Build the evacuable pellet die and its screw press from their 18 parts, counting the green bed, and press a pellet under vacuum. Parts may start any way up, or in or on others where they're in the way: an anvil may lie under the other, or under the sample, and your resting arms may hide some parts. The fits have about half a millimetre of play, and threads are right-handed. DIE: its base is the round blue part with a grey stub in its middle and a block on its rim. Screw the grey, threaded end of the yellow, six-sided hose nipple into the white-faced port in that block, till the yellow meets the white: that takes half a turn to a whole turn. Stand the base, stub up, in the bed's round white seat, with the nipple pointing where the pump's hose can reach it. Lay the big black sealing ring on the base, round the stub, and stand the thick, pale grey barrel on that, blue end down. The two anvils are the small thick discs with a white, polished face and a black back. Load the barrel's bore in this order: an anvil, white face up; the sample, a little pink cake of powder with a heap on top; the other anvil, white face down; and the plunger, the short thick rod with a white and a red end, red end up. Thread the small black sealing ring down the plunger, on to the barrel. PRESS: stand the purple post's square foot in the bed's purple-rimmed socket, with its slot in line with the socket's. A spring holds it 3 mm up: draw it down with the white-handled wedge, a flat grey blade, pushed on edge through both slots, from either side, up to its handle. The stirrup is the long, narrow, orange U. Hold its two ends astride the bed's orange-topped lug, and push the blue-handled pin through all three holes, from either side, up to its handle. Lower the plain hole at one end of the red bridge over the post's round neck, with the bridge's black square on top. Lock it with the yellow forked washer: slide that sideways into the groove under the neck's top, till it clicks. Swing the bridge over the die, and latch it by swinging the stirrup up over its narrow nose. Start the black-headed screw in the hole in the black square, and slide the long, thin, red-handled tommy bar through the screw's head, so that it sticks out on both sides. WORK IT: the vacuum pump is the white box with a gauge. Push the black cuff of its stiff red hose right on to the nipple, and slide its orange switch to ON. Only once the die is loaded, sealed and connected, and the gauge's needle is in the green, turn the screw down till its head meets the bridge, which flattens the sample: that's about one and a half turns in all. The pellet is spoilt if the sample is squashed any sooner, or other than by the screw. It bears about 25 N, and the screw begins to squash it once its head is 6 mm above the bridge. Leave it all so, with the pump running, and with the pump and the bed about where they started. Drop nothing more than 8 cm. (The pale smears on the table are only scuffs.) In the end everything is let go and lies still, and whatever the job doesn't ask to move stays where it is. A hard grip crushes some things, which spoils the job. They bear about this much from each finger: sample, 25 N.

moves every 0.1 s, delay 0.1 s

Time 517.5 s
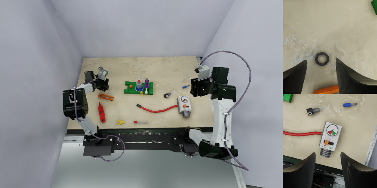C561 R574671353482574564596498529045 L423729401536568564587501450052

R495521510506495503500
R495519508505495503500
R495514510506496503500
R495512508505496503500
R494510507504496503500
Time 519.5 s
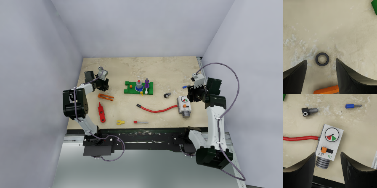C561 R574688354480571568595497532045 L423729401536568564587501450052

R493498503501497503500
R494498503501497503500
R495498503501497503500
R494498503501497503500
R493498503501497503500
R494498503501497503500
R494498503501497503500
R494498503501497503500
R494498503501497503500
R494499503500497503500 L500505500499500500500
R494499502500497503500 L500508500
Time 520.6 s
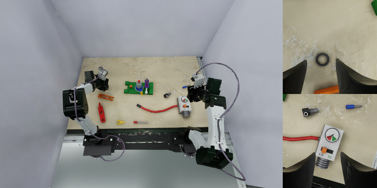C561 R574688354479570568594497533045 L423728401536568564587501450052

R495499502500498503500 L500510500498500500500
R495499502500498503500 L500512500
R495499502500498503500 L500511500497500500500
R496499502500498502500 L499508500
R496499502 L499507500
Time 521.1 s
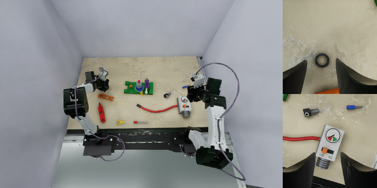C561 R574688354478570568594497533045 L423732402536569563587500450052

R496499502 L499507499
R496499502 L499507499
R496499502 L499508499
R496499502 L500506498
R497499502 L500505498
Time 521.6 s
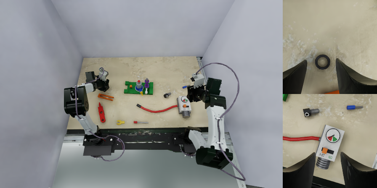C561 R574688354478570568594497533045 L423733402536569563587500450052

R497499502 L500504497
R497499502 L500505497
R497499502 L500505496
R497499502 L500505496
R497499502 L500505496
R497499502 L500505496
R497499502 L500505496
R497499502 L500505496
R497499502 L500505496
R497499502 L500505496
R497499502 L500505496
R497499502 L500505496
R497499502 L500504496
R497499502 L500504496
R497499502 L500503497
R497499502 L500503497
R498499502 L500503497
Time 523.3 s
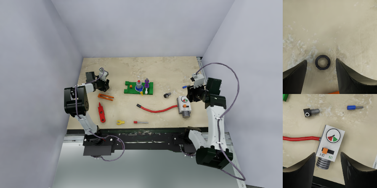C561 R574688355477570568594498533045 L423734402536569563586500450052

R498498502 L500503497
R498498502 L500503497
R498499502 L500503497
R498498502 L500503497
R498498502 L500502498
R498498502
R498498502
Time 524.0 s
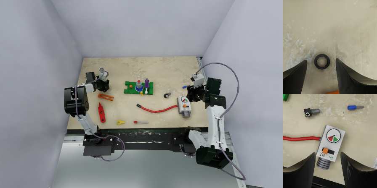C561 R573688355477570567594498534045 L423734402537569562586500450052

R498498502
R499498502 L499502499499500500500
R499498501 L499504499
R499497501 L499504499
R500497501 L499504499
R500497501 L499503500
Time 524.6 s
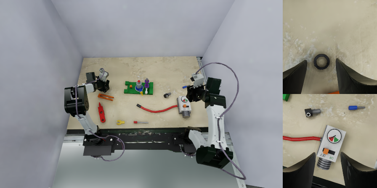C561 R573688355476570567594499534045 L423735401537570561586499450052

R500497501 L499503500499500500500
R500497501 L499502500
R500497501
R500497501
R500497501
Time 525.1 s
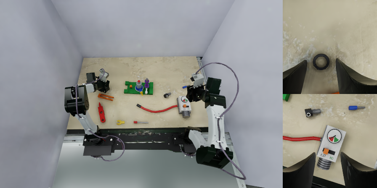C561 R573688355476570567594499534045 L423736401537571561586499449052

R500497501 L499498501
R500498501 L499498501
R500498501
R500498501
R500498500 L499498501
R500498500 L499498501
R500498500 L499498501
L499498501
R500498500 L499498501
R500498500 L499498501
L499498501
L499498502
L500498502
L500499502
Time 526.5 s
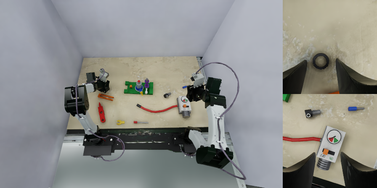C561 R573688355476570568594499534045 L423736401537571560586498449052

L499499502
L500499502
L500499502
L499499502
L500499502
L499499502
L499499502
L500499502
L499499502
L500499502
L500499502
L499499502
L499499502
L499499502
L499499502
L499499502
L500499502
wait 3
L500499501501499500470
L499499501501499500470
L500499501501499500479
L500499501501500500494
L499499501501500500494
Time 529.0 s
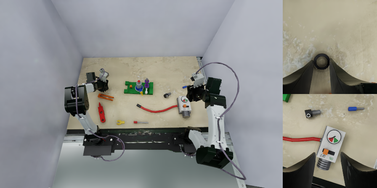C561 R573688355476570568594499534045 L423736401537571560586498449029

L500499501501500500494
L500499501501499500504
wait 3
L499486501503499500500
L499474501505499500500
L513461506506503500500
L527449510507507500500
L539452513506510499500
L547461511503513499500
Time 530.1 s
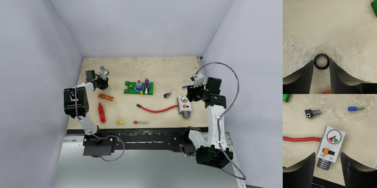C561 R573688355476570568594499534045 L428726405539566564584503445029

L547472506500513499500
L534483500498510499500
L534485498497510499500
L536488496497511500500
L543486497497513500500
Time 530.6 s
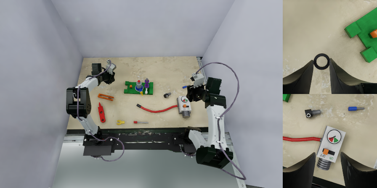C561 R573688355476570568594499534045 L442716409547565560576504436029

L536491497497511500500
L536493494496511500500
L535494492496511501500
L542490492496513501500
L536491492497511501500
